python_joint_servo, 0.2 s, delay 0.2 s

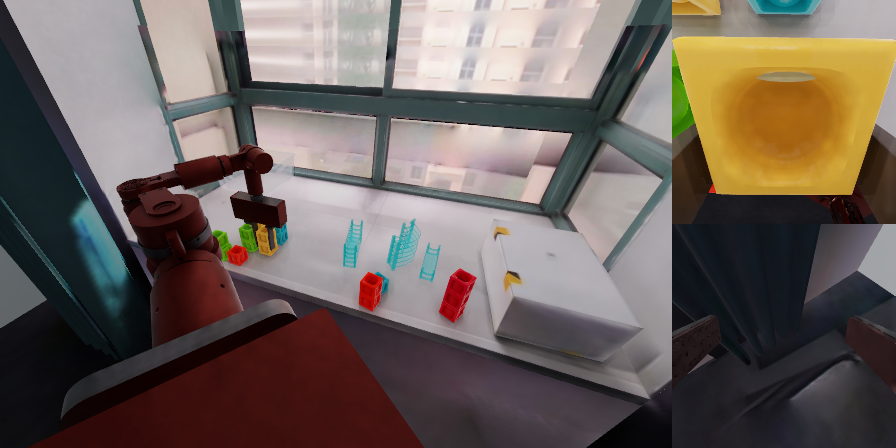R joints 113 -77 -85 -78 17 53 -9, 613 -404 -99, 76 1 -65, 1 -100 0, 94. L joints -2 -12 0 -94 -89 91 -30, 246 768 45, 1 1 -100, 61 -79 0, 44. Torso joints 480. Base. Head 58 33. Camera 78 45 589, 43 71 -55, 86 -52 0
right.servo_j([1.964, -1.350, -1.491, -1.367, 0.301, 0.925, -0.165])
right.gripper.move(0.094)
left.servo_j([-0.031, -0.205, 0.005, -1.635, -1.560, 1.586, -0.519])
left.gripper.move(0.044)
torso.move(0.480)
base.move(0.000, 0.000, 0.000)
head.move(1.019, 0.573)

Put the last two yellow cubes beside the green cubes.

left.servo_j([-0.027, -0.205, 0.014, -1.635, -1.560, 1.573, -0.519])
left.gripper.move(0.056)
head.move(1.017, 0.573)
